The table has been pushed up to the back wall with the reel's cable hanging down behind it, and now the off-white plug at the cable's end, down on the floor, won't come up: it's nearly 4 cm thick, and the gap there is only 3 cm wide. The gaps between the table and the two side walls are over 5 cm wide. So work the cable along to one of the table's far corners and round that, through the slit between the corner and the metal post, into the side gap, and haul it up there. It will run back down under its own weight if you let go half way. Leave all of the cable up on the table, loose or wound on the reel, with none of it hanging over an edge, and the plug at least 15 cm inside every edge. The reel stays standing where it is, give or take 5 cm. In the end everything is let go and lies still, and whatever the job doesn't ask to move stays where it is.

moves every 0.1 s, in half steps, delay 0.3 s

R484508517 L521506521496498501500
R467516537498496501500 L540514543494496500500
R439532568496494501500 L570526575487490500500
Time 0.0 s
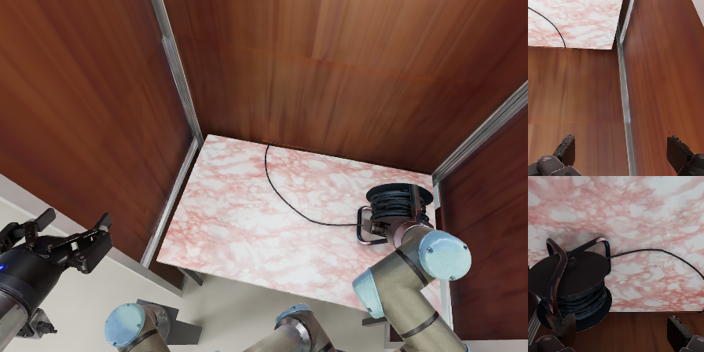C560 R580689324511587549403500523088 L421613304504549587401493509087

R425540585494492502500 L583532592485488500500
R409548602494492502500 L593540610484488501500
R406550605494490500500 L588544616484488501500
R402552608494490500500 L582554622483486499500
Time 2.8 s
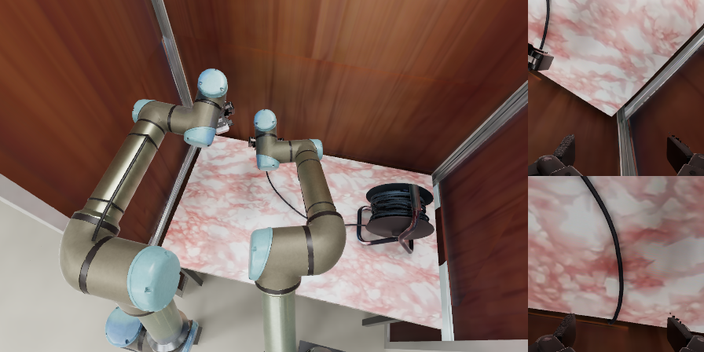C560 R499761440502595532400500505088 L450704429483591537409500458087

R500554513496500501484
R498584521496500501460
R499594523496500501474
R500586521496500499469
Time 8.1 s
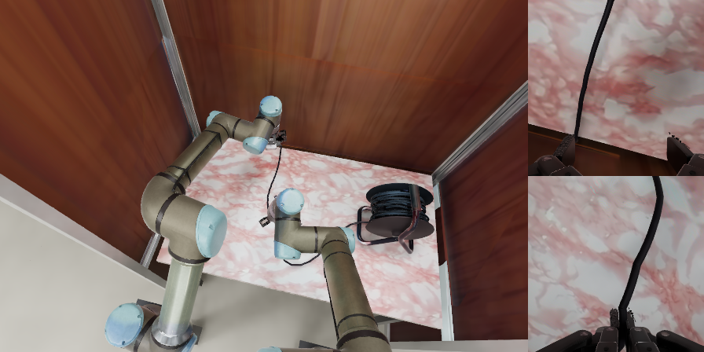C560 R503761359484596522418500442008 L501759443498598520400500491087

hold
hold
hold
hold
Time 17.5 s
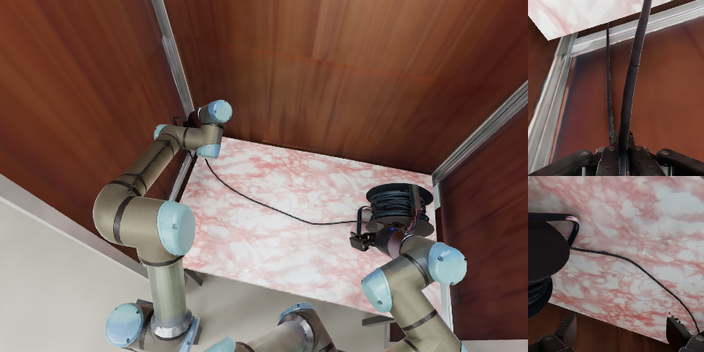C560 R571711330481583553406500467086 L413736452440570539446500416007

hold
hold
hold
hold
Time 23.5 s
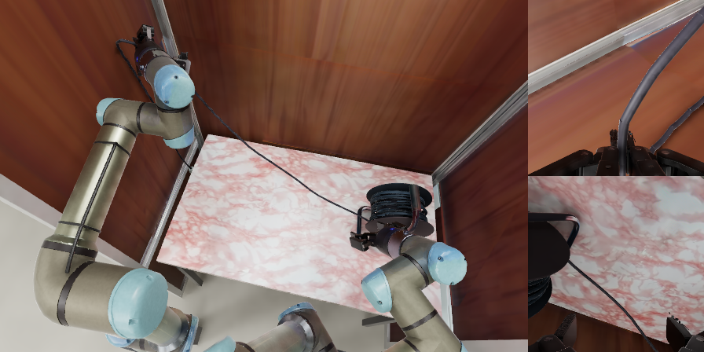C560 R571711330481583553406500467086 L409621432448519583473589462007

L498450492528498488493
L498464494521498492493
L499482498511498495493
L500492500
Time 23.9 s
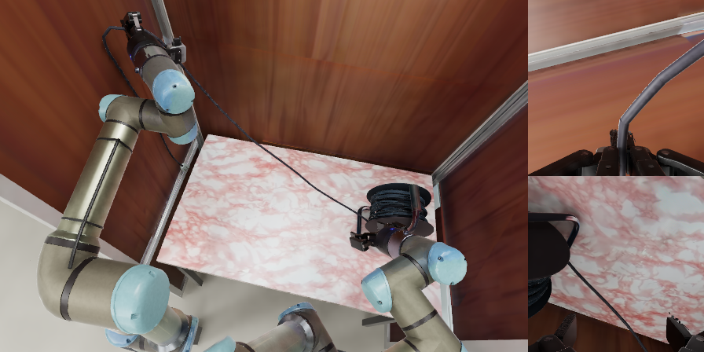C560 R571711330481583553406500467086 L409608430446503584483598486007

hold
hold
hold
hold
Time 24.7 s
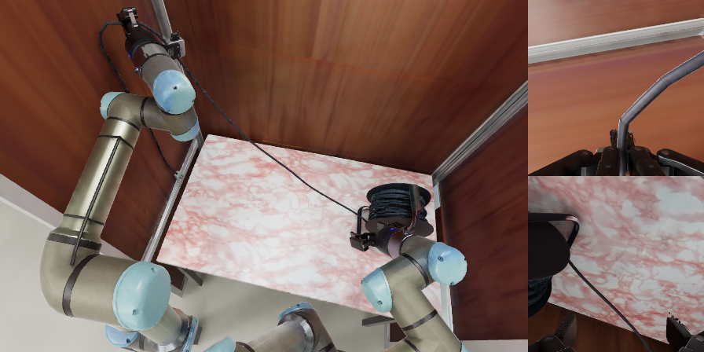C560 R571711330481583553406500467086 L409606430445500584486598491007

hold
hold
hold
hold
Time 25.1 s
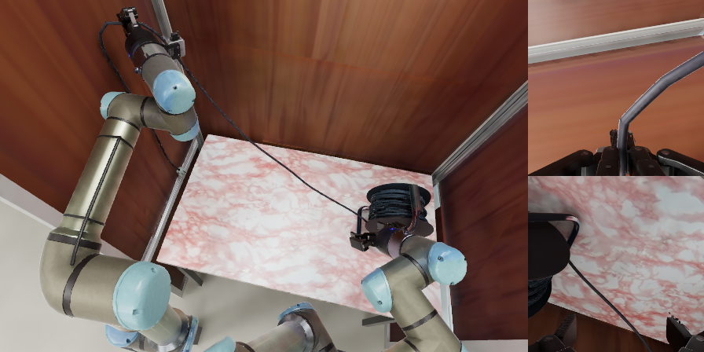C560 R571711330481583553406500467086 L409606430445500584486599491007

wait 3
L511474495504504501493
L522448489508506500493
L537426483514510498493
L541426482514510498493
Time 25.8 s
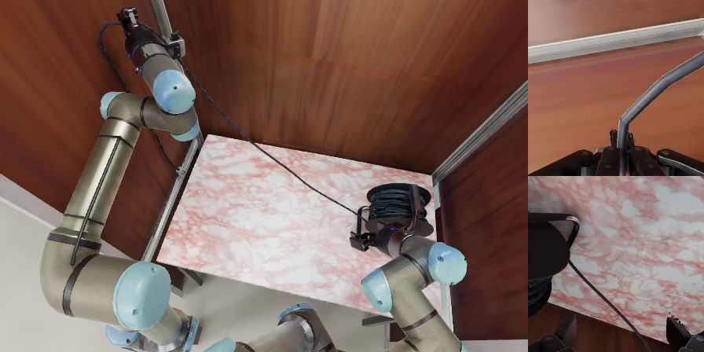C560 R571711330481583553406500467086 L409605430446500584486599491007

L558440477514516498493
L573452470512522499493
L599476461510530497493
L614490454508534498493
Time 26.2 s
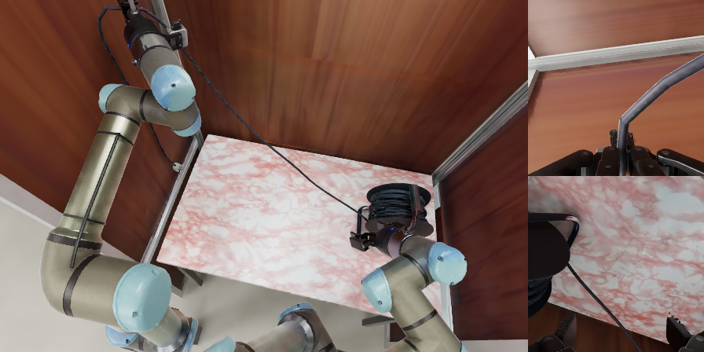C560 R571711330481583553406500467086 L417592426452493587486599501007

L625502451505536496493
L625502451508538498493
L627502450507538496493
L627502450508538498493
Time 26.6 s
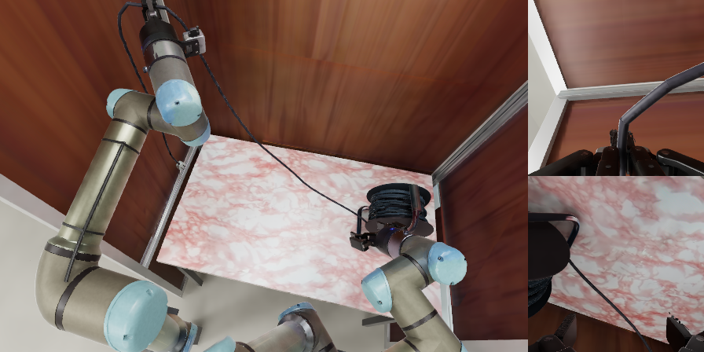C560 R571711330481583553406500467086 L437589419471489595489599509007

L627502448505538496493
L625502449508538498493
L625506449506536498493
L625510451506536498493
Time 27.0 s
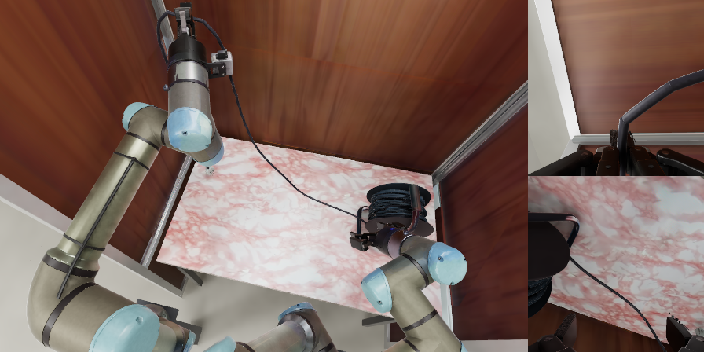C560 R571711330481583553406500467086 L460590410494485599494599515007

L622528454500536500493
L621544456498536501493
L613562459494534502493
L607570458492532502493
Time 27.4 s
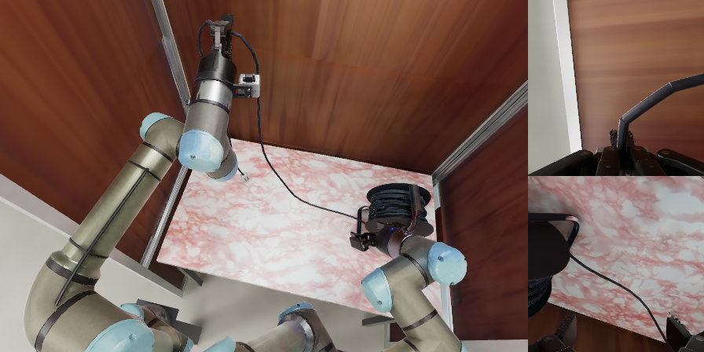C560 R571711330481583553406500467086 L483591401517481597499598519007

L600584464489530505493
L596588466487530506493
L590596467488528508493
L587602468486526510493
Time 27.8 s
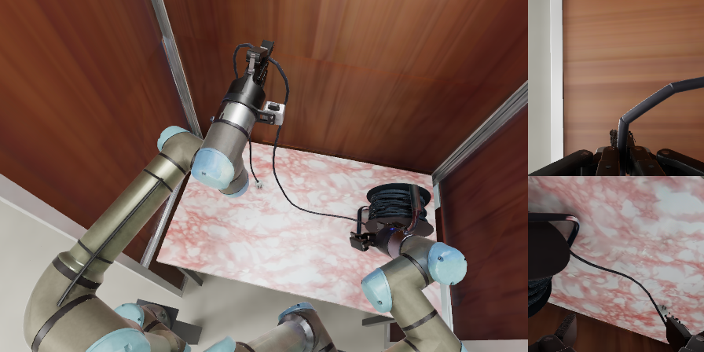C560 R571711330481583553406500467086 L503604394538487592501599514007

L581610470486524517493
L577614471485526521493
L573628470486526525493
L570634469487524527493
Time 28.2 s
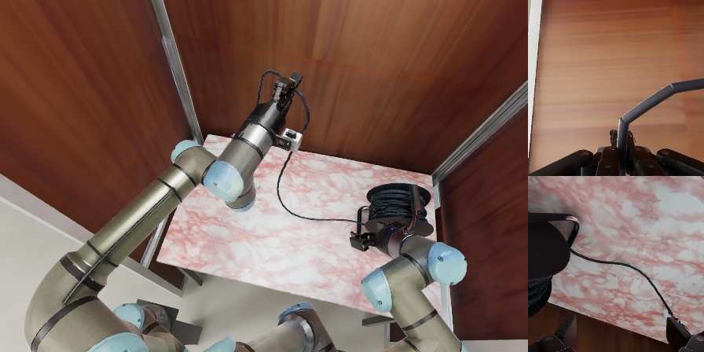C560 R571711330481583553406500467086 L520622388553497584496600506007

L564644471486522531493
L559646472485522534493
L555648474485522536493
L553648474485520536493
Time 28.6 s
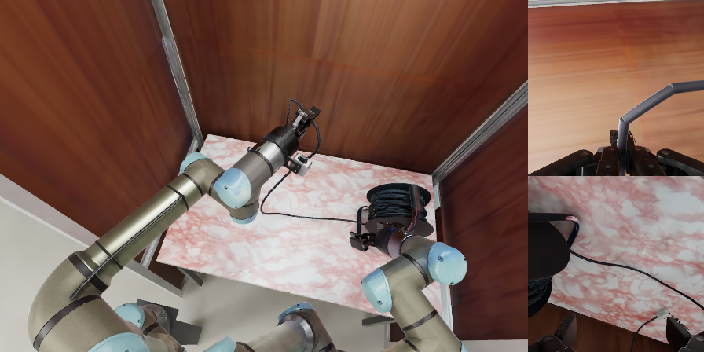C560 R571711330481583553406500467086 L533645382565514575480598499007

L551648475488520537493
L547652476487522539493
L541654476487522539493
L537654477487522541493
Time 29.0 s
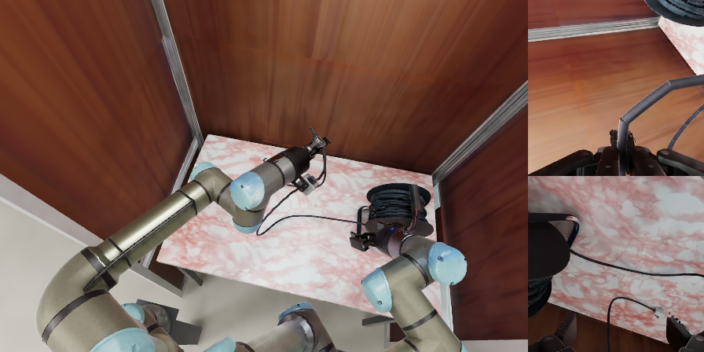C560 R571711330481583553406500467086 L543672378569536563458590495007

L533654478487522541493
L529654479488524543493
L523654481488524543493
L518654482488524545493
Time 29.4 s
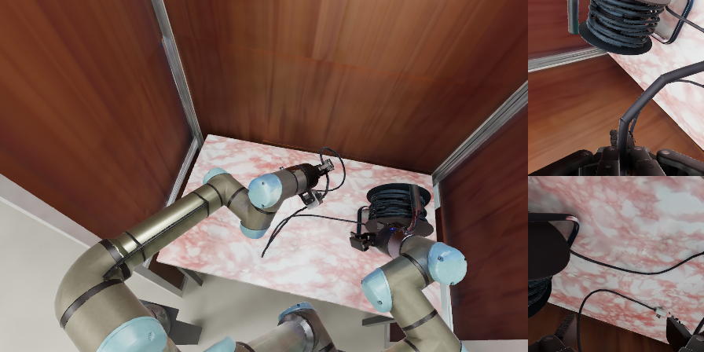C560 R571711330481583553406500467086 L550701374564558550435576495007

L512656484489524547493
L508654485489524549493
L506656484489526549493
L504656484489526549493
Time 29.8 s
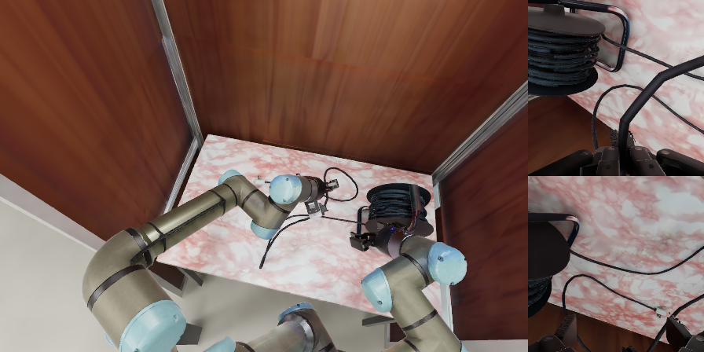C560 R571711330481583553406500467086 L554729370551578535416554502007

L502652487491524546493
L502646487491524546493
L501622489494518535493
L502602491495514526493
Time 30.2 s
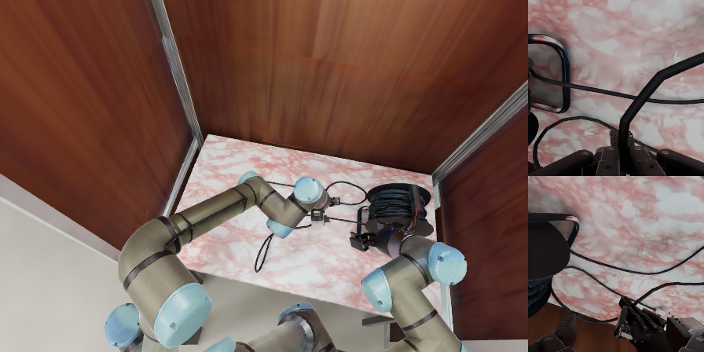C560 R571711330481583553406500467086 L554758367529593523404526514007

L501582496498506513493
L503578497496504509493
L504570499
L503570497
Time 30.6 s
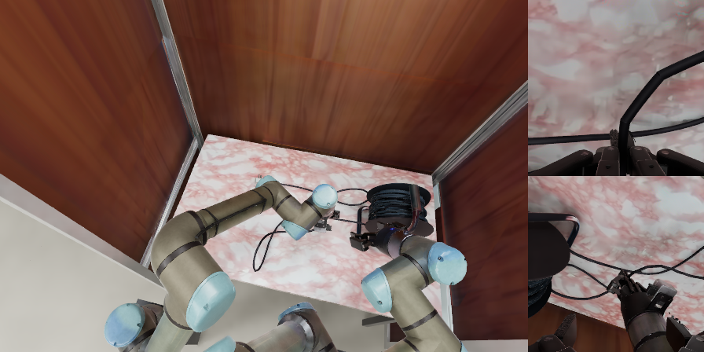C560 R571711330481583553406500467086 L555778366513598518403509522007

L502540499
L497520497
hold
hold
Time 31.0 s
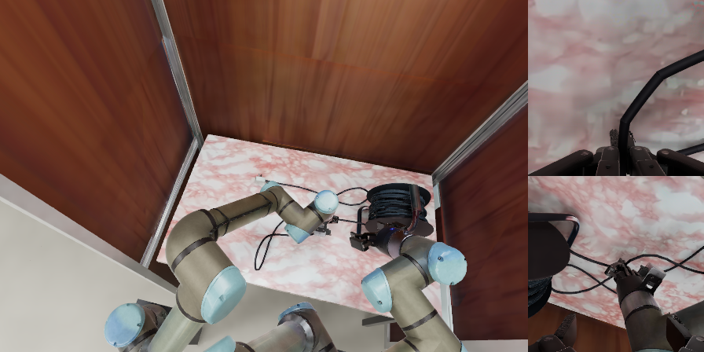C560 R571711330481583553406500467086 L556789366511598517403508523007

hold
hold
hold
hold
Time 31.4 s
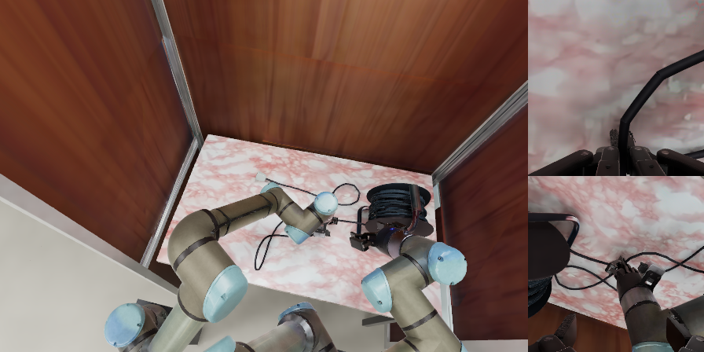C560 R571711330481583553406500467086 L556789366511598517403507523007

hold
hold
L500498500500500500536
L500498500500500500536
L500498500500500500536
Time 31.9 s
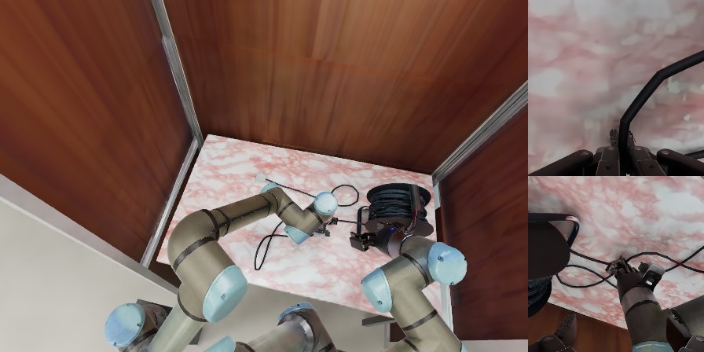C560 R571711330481583553406500467086 L555789366511598517403507523007

L500498500500500500526
L496474501500500500518
L492450500500500500507
L485428506502498499508
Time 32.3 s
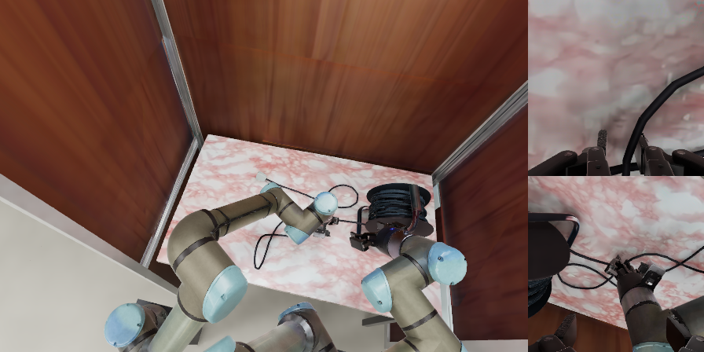C560 R571711330481583553406500467086 L555789366511598517403507523040

L483424513502496501505
L474420531507484502514
L465420546509476504510
L451414567512464505522
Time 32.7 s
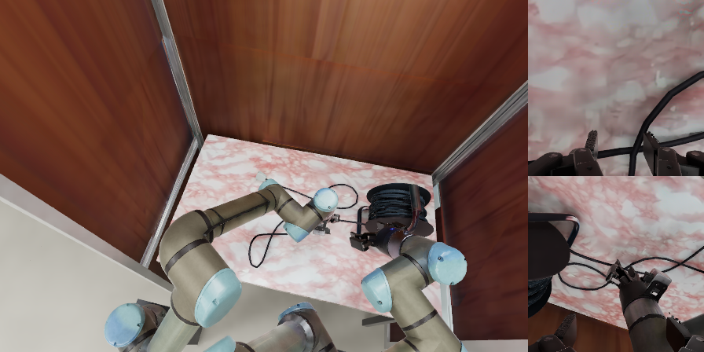C560 R571711330481583553406500467086 L553779366511598517403507522051

L444410579514458506513
L445412581514456506521
L449420573514460506511
L460438555512470505514
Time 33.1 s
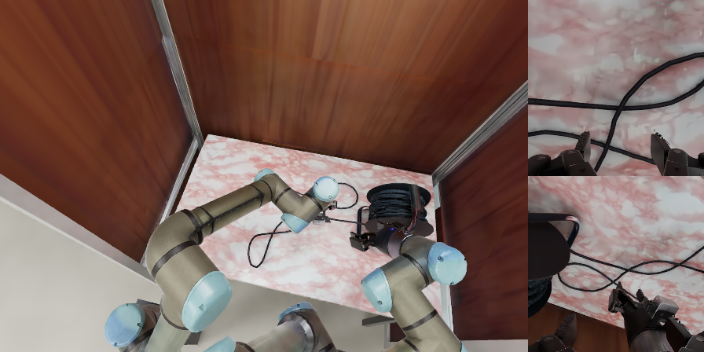C560 R571711330481583553406500467086 L545763377503597525400503502071

L471452542509476504506
L485476521504488501505
L495488512
hold
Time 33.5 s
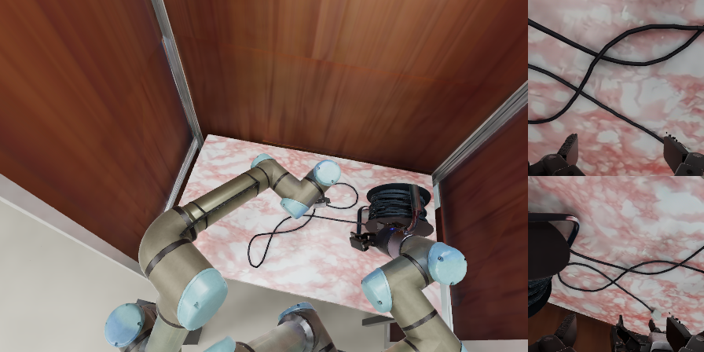C560 R571711330481583553406500467086 L537751387494594533402500481087

hold
hold
hold
hold
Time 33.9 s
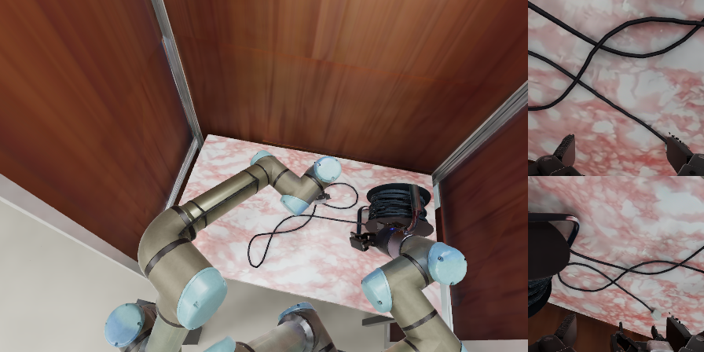C560 R571711330481583553406500467086 L536750389493594533402500479087

hold
hold
hold
hold
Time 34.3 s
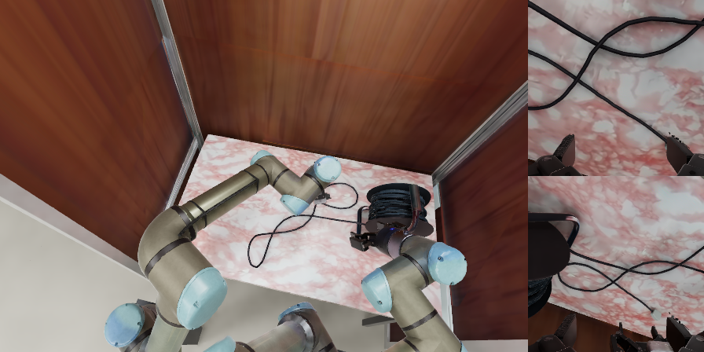C560 R571711330481583553406500467086 L536750389493594533402500479087

hold
hold
hold
hold
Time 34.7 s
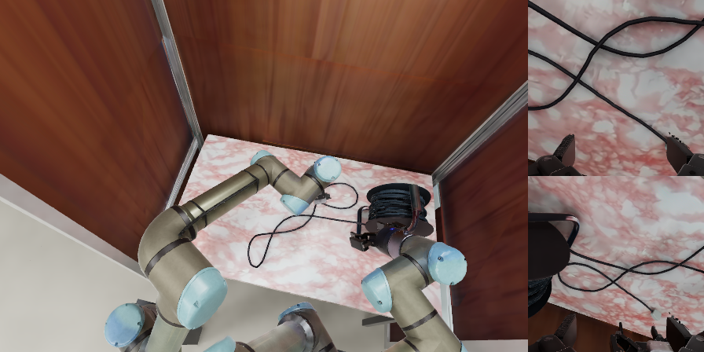C560 R571711330481583553406500467086 L536750389493594533402500479087

done
